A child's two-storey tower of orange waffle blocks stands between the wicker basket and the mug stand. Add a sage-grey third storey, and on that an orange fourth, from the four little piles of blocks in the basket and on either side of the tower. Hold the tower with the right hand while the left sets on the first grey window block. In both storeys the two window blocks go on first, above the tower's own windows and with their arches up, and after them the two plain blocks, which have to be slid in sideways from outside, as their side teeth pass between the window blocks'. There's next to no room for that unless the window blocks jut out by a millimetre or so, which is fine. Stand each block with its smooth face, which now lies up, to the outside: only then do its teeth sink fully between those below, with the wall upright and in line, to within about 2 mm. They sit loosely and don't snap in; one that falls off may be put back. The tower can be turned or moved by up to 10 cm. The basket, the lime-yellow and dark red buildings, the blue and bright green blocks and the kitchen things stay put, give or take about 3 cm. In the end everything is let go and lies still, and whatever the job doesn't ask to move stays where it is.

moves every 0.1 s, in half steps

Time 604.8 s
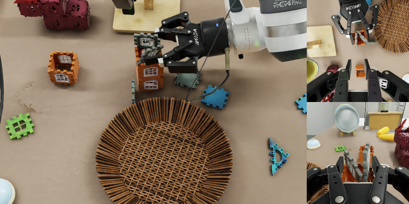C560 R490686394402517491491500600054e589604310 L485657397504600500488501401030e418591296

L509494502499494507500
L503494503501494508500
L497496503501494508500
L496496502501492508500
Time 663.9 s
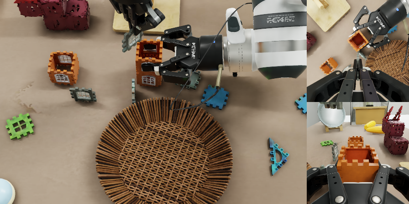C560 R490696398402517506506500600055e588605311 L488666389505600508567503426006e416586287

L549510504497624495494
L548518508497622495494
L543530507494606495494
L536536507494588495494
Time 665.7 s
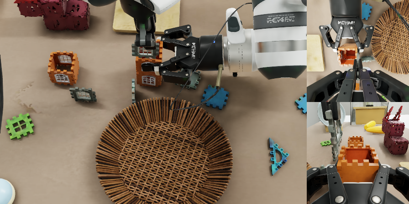C560 R490696398402517506506500600055e588605311 L494678390510599500494500400006e418590295

L510504503
L507500504
L505498504
L503496503
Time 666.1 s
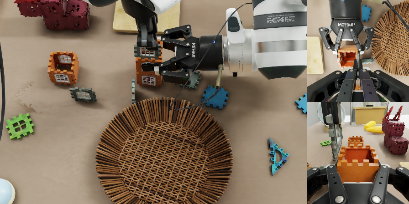C560 R490696398402517506506500600055e588605311 L495679390512599499494500400006e418590296

L502496501
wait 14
L500502500
L500502500
L500504500
L502506501
L502508501
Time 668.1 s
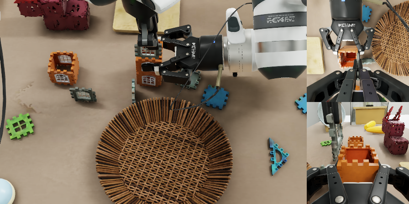C560 R490696398402517506506500600055e588605311 L496679390512599499494500400006e418591296

L502508501
L502508501
L502506501
L502506501
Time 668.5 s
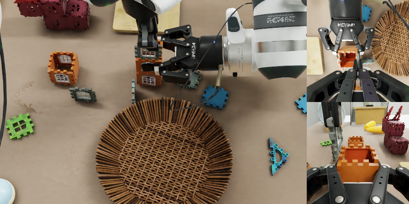C560 R490696398402517506506500600055e588605311 L496680390511599498494499400006e418591296

L500506503
L500506503
L500506503
L500506503
L500508503
L500508503
L502508504
L502508504
L502508504
L502508504
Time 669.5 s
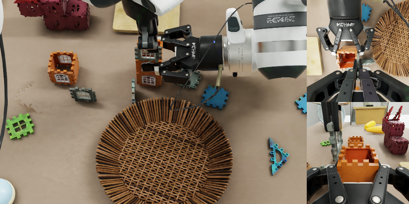C560 R490696398402517506506500600055e588605311 L496681390511599498494498400006e418591297

L502508504
L502508504
L500506503
L499506502
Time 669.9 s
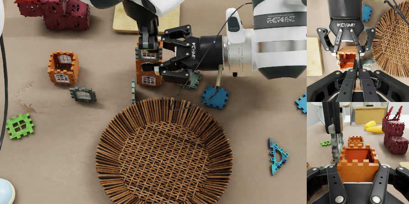C560 R490696398402517506506500600055e588605311 L496681390512599498494499400006e419591297

L499508502
L499508502
L499508502
L499508502
L498508499
L500500500
hold
hold
hold
hold
L499500502
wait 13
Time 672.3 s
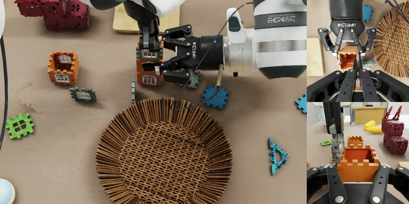C560 R490696398402517506507500600055e588605311 L496682391512599499494500400006e419591297

L498500499497500500514
L498500499497500500506
L498500499497500500506
L501496498498500499495
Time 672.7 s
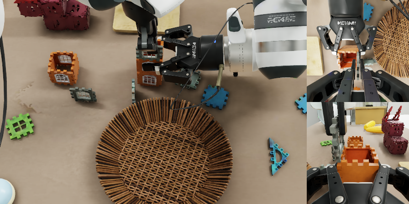C560 R490696398402517506507500600055e588605311 L495682391511599499494500400012e419591297

L504494498
L506494499
L506494499
L506494499
L506494499
L504494498
L504496498
L503496497498500499512
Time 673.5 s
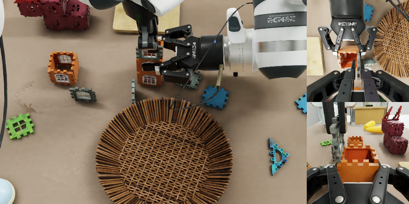C560 R490696398402517506507500600055e588605311 L496682391512599499494500400012e419591297

L503498497498500499512
L500500497497500500511
hold
hold
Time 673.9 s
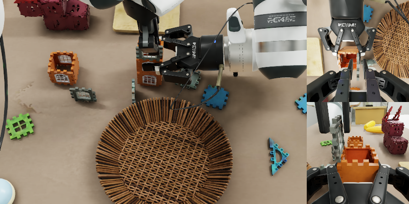C560 R490696398402517506507500600055e588605311 L496681391512599499494499400023e419591297

hold
hold
hold
hold
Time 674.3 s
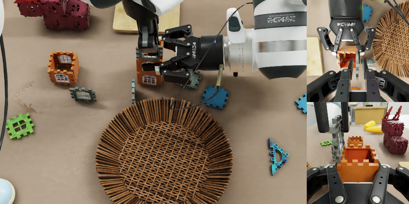C560 R490696398402517506506500600055e588605311 L496681390512599498494499400023e419591297

hold
hold
hold
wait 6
R498502499501498498514
